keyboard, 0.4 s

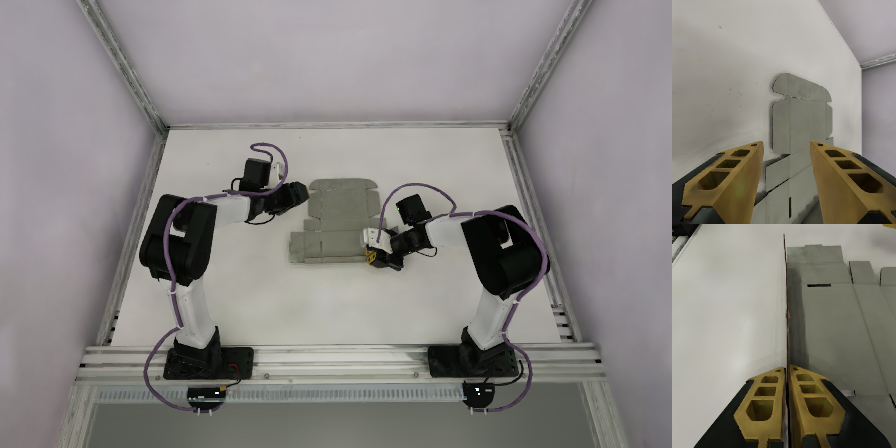R 86 934 419, -72 69 -5, -4 3 100, 1. L -106 895 585, 57 68 46, 76 -65 2, 46. Camera 955, 0 87 49, 100 0 0

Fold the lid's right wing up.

R> d2 r2 j4 x1 L> d6 f12 w2
